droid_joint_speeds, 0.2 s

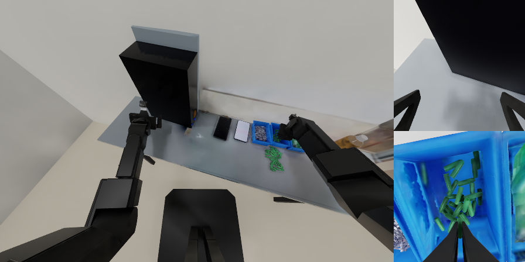R joints -21 34 18 -56 -45 -18 64, 537 -459 40, 12 -6 -99, -42 -91 0, 5. L joints 6 -9 1 86 -1 1 -34, 608 288 146, 84 13 -53, 4 -98 -18, 99. Torso joints 0. Base. Camera 219 27 655, 51 0 -86, 0 -100 0

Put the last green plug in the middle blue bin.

[-0.01, -0.01, 0.02, 0.00, 0.01, 0.00, 0.00, 1.00, 0.00, 0.00, 0.00, 0.00, 0.00, 0.00, 0.00, 0.01, 0.000, 0.000, 0.000, 0.00]
